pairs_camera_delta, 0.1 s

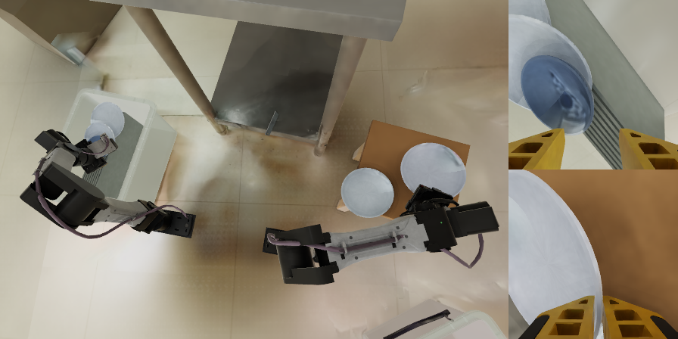R 430 69 697, 41 -27 87, -27 87 40, 3. L -575 -50 997, -11 -8 99, 56 82 13, 36. Camera 1126, -14 -23 -96

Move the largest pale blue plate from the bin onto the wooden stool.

R: position x=+2 y=-2 z=+10 rotation rx=+3.4 ry=-1.5 rz=-0.7 grip=-3 | L: position x=-9 y=-1 z=+8 rotation rx=+0.3 ry=-0.1 rz=-2.1 grip=+1
